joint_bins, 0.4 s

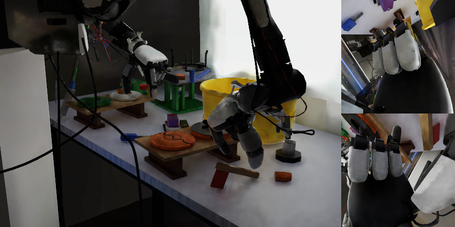R joints -102 -39 60 -38 87 -87, 252 -326 71, -6 -1 -100, -12 -99 2, 77, tips 30 124 76, 33 23 84, 22 77 10, 38 76 -3, 52 74 -17. L joints 39 -51 69 79 -60 -2, 316 151 105, -63 -18 -76, 21 -98 5, 94, tips 27 -128 76, 27 -8 81, 21 -71 12, 36 -70 -1, 51 -70 -13. Camera -400 -886 438, 60 74 -30, 78 -63 0

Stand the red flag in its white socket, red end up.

125 118 121 137 115 95 101 130 115 127 130 142 126 128 128 128 128 128 128 128 128 128 128 128 128 128 128 128 255 128 128 128 128 128 128 128 128 128 128 128 128 128 128 128
